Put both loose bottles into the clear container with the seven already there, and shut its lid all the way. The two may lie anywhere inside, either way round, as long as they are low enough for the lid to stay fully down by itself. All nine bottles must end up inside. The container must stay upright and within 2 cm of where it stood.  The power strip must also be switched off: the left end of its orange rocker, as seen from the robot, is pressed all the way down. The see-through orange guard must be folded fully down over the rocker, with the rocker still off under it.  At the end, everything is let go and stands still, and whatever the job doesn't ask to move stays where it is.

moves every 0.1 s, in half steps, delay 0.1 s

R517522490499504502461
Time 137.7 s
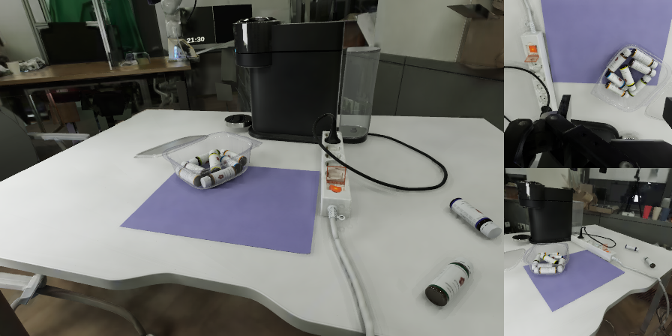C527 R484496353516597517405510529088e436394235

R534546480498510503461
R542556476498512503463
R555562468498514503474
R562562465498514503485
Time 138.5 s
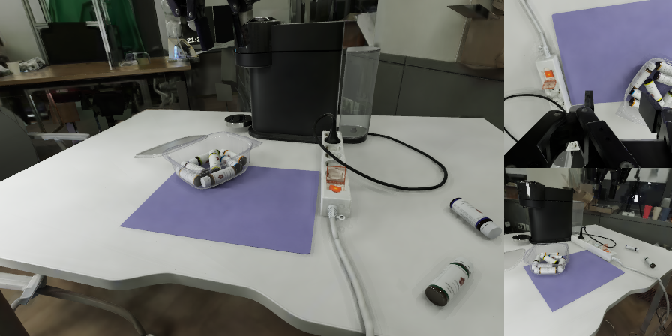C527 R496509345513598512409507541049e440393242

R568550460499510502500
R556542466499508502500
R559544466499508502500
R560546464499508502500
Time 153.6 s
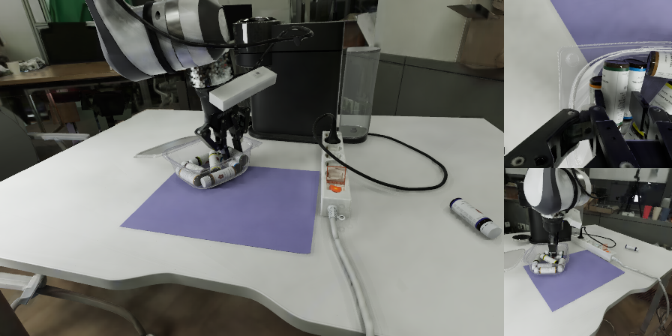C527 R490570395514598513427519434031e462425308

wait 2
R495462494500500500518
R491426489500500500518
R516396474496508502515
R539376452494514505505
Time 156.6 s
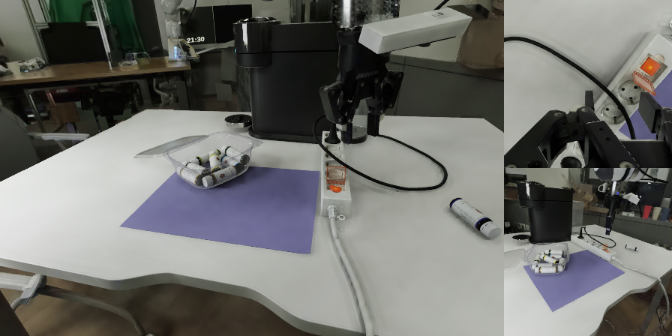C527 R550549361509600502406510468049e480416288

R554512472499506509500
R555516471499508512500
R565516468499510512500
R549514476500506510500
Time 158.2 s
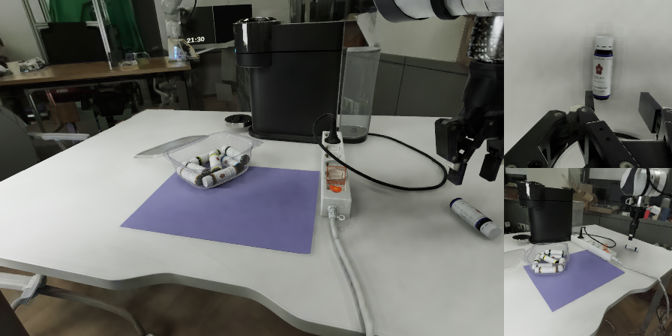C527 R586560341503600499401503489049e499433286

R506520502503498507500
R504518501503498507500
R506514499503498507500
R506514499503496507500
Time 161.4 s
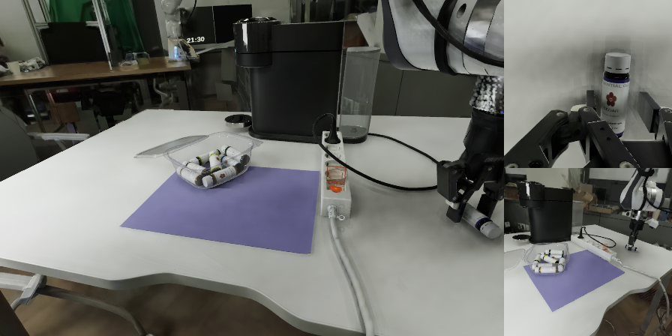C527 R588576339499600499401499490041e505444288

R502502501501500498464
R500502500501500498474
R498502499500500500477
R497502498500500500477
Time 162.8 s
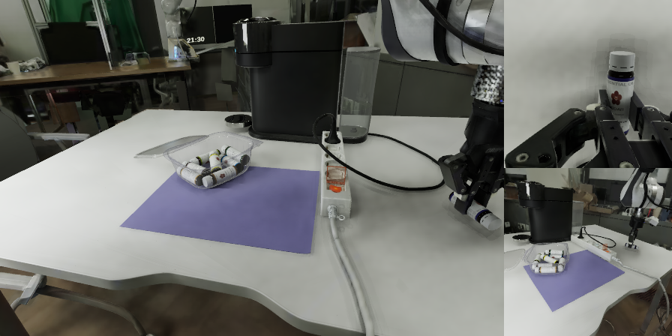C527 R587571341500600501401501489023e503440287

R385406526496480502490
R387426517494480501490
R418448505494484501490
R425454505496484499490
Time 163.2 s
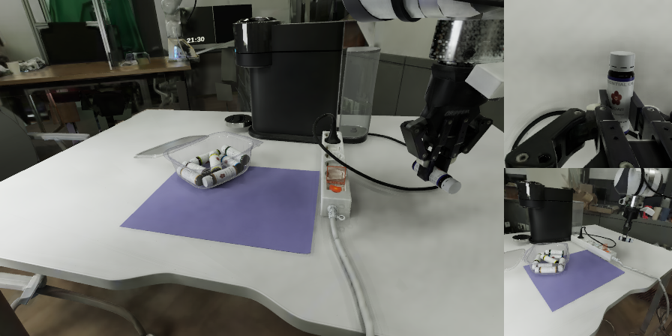C527 R572560348499600502402499481023e495429287

R425456508497484498490
R418454515497482498490
R435458512498486496490
R431458514498486496490
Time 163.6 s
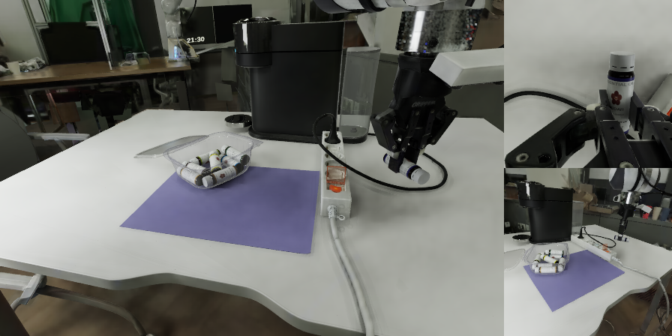C527 R561557351498600501403498474023e490423286

R427458516498484496490
R417458519498482496490
R435460515498486496490
R432460515498486496490
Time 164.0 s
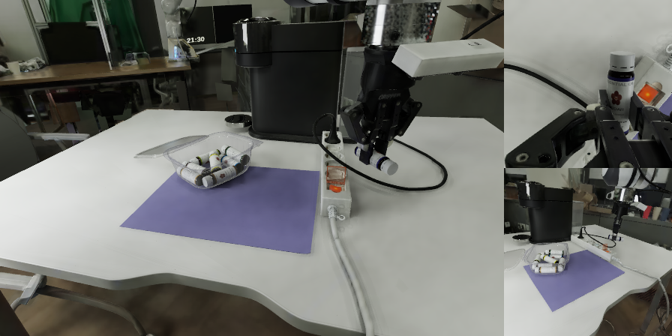C527 R550555354498600501406498467023e486419286

R430460516496486495490
R420460522496486495490
R437464516498490496490
R436464518498490496490
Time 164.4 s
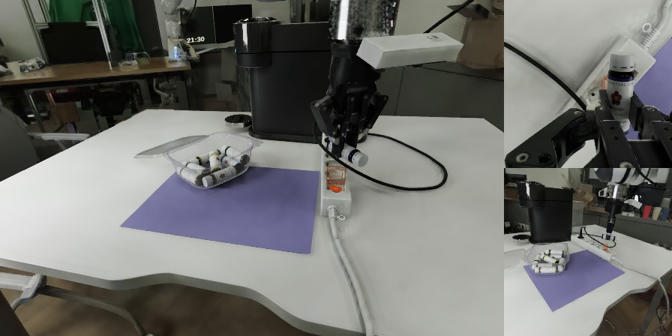C527 R539553358498600501409498460023e481415286

R433466518498490496490
R422466523498488496490
R438468517498492496490
R436468521497490493490
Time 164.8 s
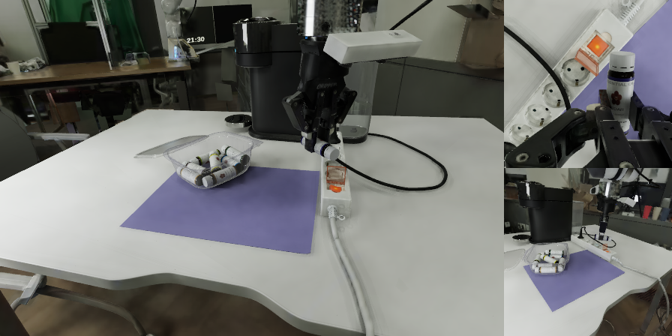C527 R528552362497600501412498453023e477413286

R433468521497490493490
R423468526499488494490
R440470519499492494490
R439472520499492494490
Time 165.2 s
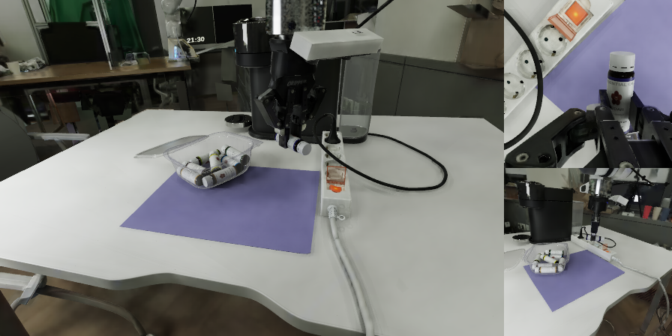C527 R517551366497600501415498448023e473411287

R436472521499490494490
R424474527499488494490
R442474522499492494490
R439474523499492494490
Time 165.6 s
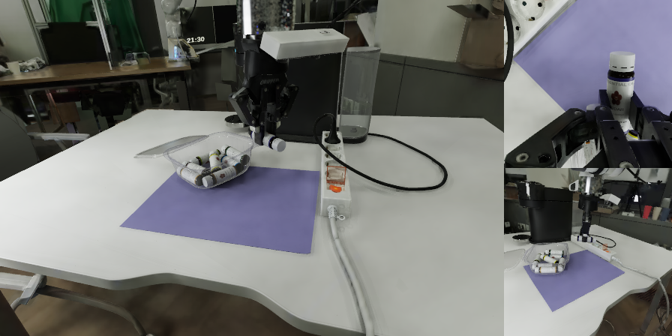C527 R506551369497600501419498442023e469410287

R436476523499490494490
R426478528499488494490
R444478524499492494490
R441480524499492494490
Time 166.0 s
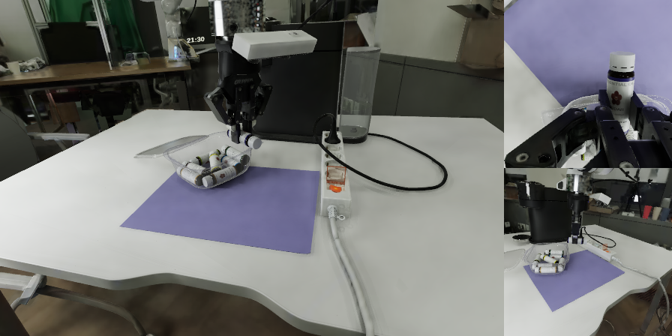C527 R495551373497600500423498437023e466410289

R437484526500490493490
R429486530500488493490
R445486525499492494490
R441492527499492494490
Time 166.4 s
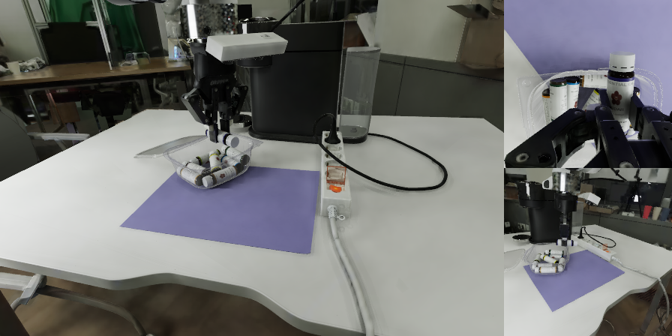C527 R484551377497600500427498432023e464410290

R445500529499492494490
R441506531499490494490
R446508530501492496490
R459514530501494496490
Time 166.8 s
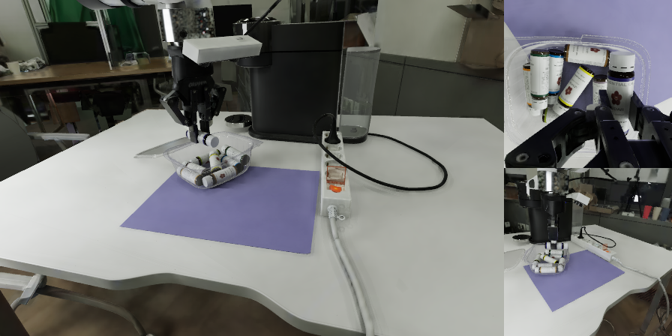C527 R474553379498600500431498427023e461410292

R473516527
R484516526
R490514525
R494510525
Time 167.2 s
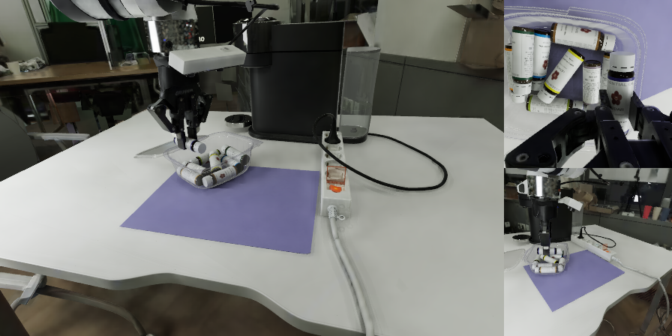C527 R468556380498600500433498425023e460412295

R496508526
R497506528501500496490
R497504528
R499504529
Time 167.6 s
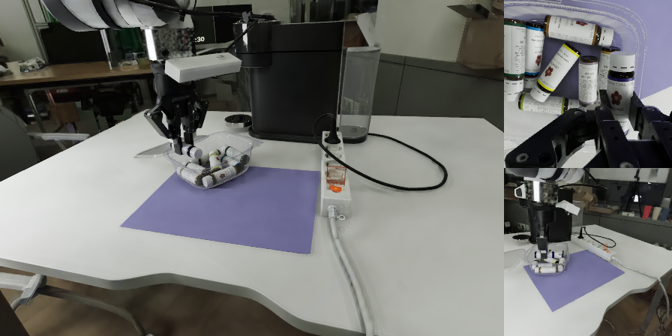C527 R466559381497600500434498425023e460413296

R501500526
R504496525499502494490
R508492523499502494490
R510490524499502494490
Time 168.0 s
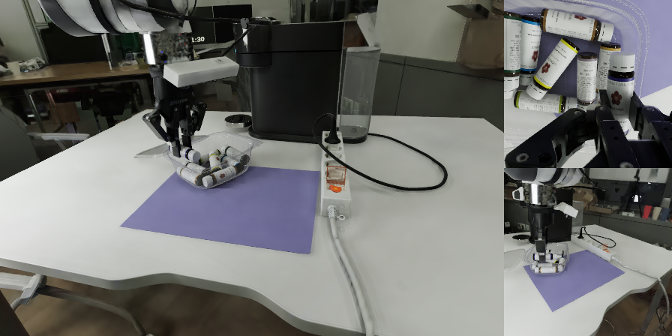C527 R465561381497600500434498424023e460414298

R509490521499502494490
R509490521499502494490
R508492516
R507496507
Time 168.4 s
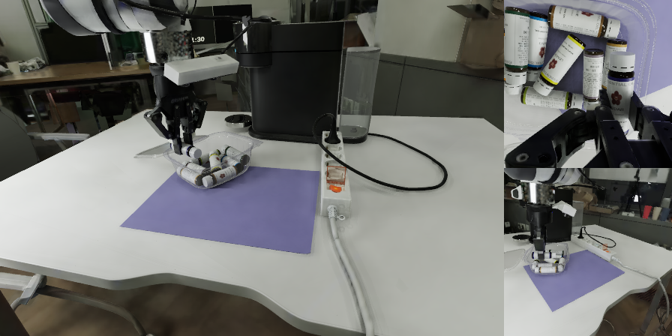C527 R466560384498600501434500425023e460415298

R504498501
hold
hold
hold
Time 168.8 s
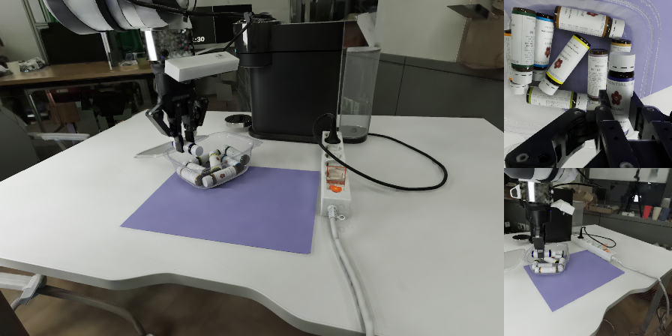C527 R466559384500600500434499425023e460415299

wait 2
R501516506
R503532510500498500490
R503544512
R502548514
R502548511
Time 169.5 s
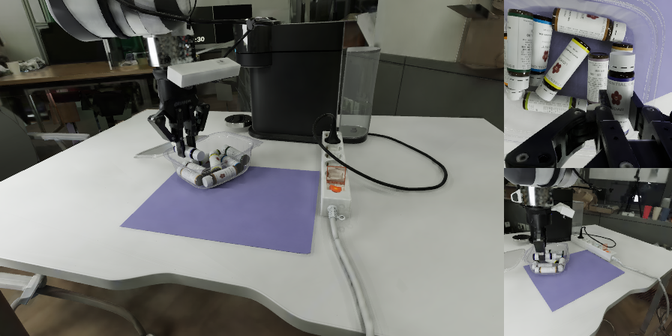C527 R467563384500600498434498425023e460417301

R500546507
R500530507
R499518509
R499506512
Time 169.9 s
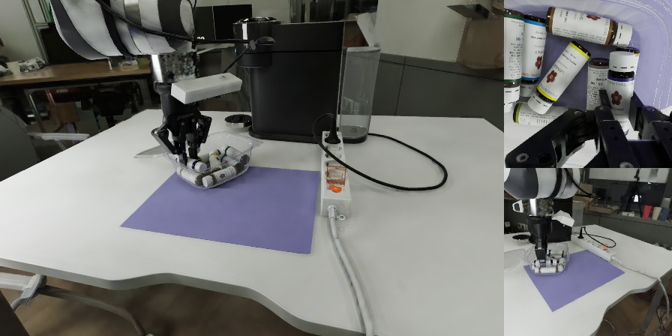C527 R467569384500600497434498424023e461421304

R499500512
R499500509506500499514
R500500507506500499509
R499502504504500501509
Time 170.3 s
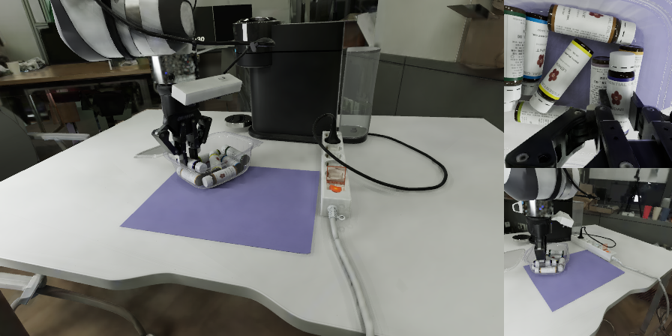C527 R467569385500600498435499424026e461421304

hold
hold
R499502494
R499500494
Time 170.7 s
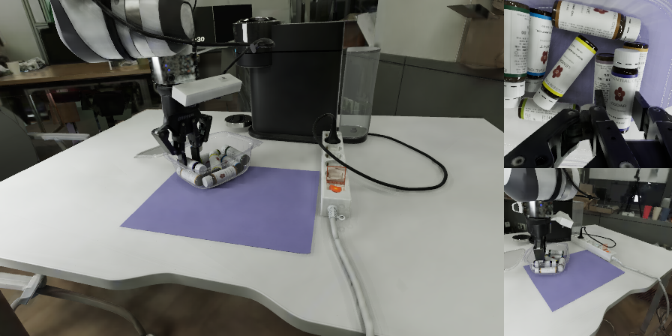C527 R467570386500600500434500424031e461421304

R499498494
R501498496
R500498497
R501496498
R501462498
R501426498
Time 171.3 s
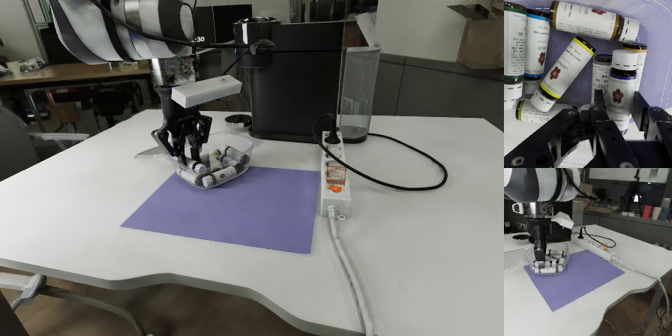C527 R467570385500600500434500425031e461421304

R498404499505506486500
R495394494507512473500
R485394487509520460500
R479398485511524454500
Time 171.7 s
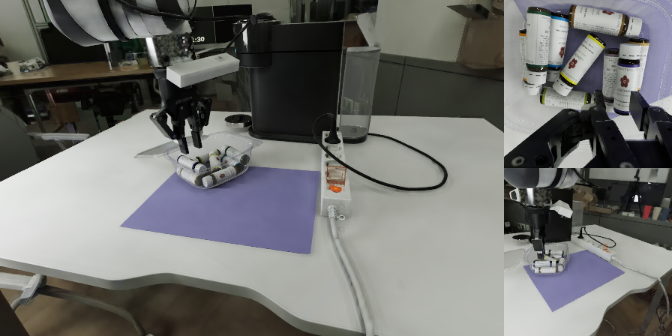C527 R468560388507600504432508427031e457416300

R472400487514526453540
R474402489517528453540
R473402493518528454540
R470402498521530454540
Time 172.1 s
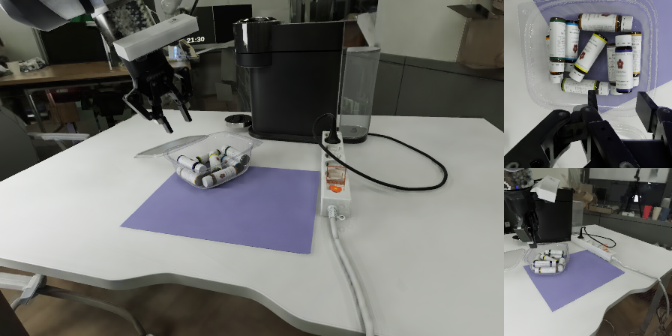C527 R463547388531595510428530437049e445409293

R457414506523530455535
R443424514524532453525
R442468520524532456515
R443508528526532457505
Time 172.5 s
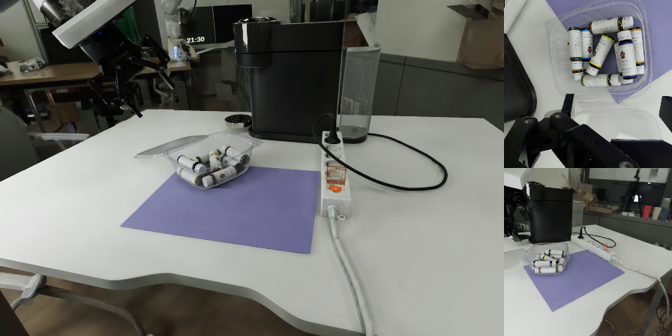C527 R455536388552584514429552452086e436406289

R465526529519524467500
R482556532519524470500
R493572534521526468500
R498568533518524471500
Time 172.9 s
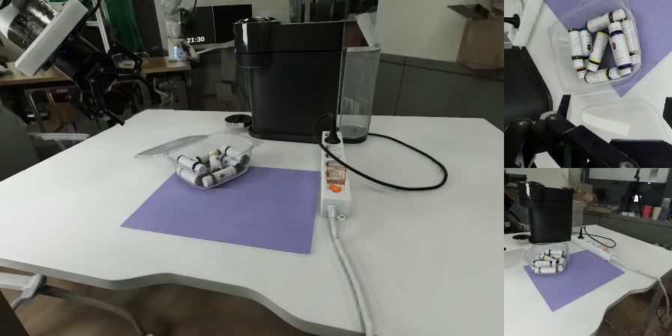C527 R447540388566574515433566467088e428411294

R495576531520526472500
R495576531521526474500
R495572531521526474500
R496552529515518479500
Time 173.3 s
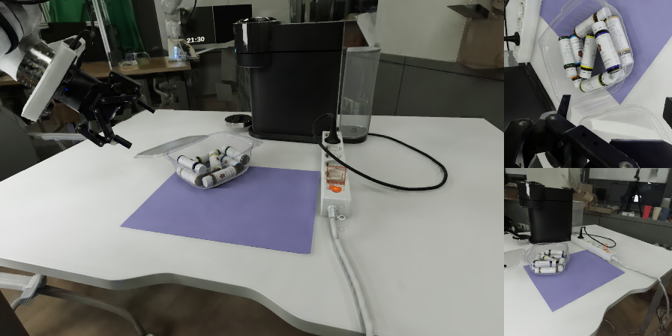C527 R446552389574566511436575482088e422421303

R499544529512512484500
R501536526509508487500
R502528521505506489500
R502524518504506491500
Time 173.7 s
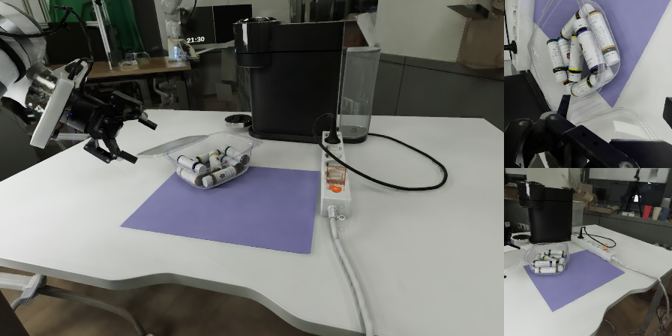C527 R446561390578562510439579490088e418429309

R501520516504504491500
R500518514504504491500
R499516512504504491500
R498514513503504490500
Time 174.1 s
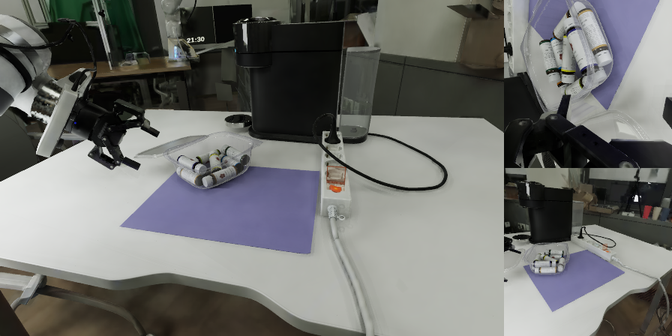C527 R446565391579561509440579492088e417433311

R499514512501502491500
R499510512501502491500
R499506512503502492500
R499500512503502492500
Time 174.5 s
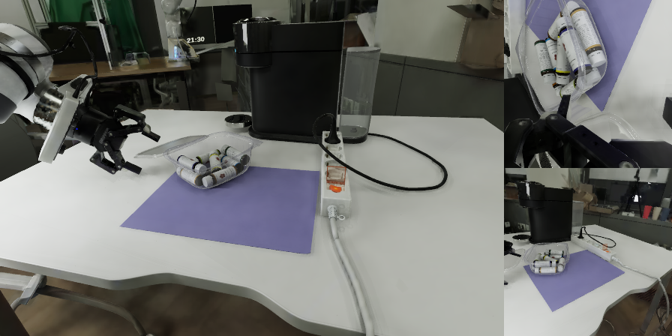C527 R446567391579560509440580492088e416435312

R499496512503502492500
R500496510502502494500
R499496509500502493500
R500498507500502493500
